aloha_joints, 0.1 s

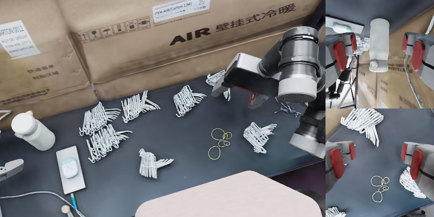R joints -55 93 -140 120 22 -137 -81, 402 -299 69, 20 -1 -98, -58 -81 -11, 106. L joints -103 -58 60 -86 -82 105 -111, 422 402 94, 37 -76 -54, 90 44 0, 106. Camera 82 36 897, 38 -11 -92, -29 -96 0
[-1.804, -1.004, 1.051, -1.503, -1.436, 1.833, -1.935, 1.00, -0.969, 1.632, -2.444, 2.101, 0.383, -2.385, -1.410, 1.00]

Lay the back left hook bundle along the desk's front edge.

[-1.804, -1.004, 1.051, -1.503, -1.436, 1.833, -1.935, 1.00, -0.962, 1.635, -2.435, 2.081, 0.380, -2.376, -1.324, 1.00]
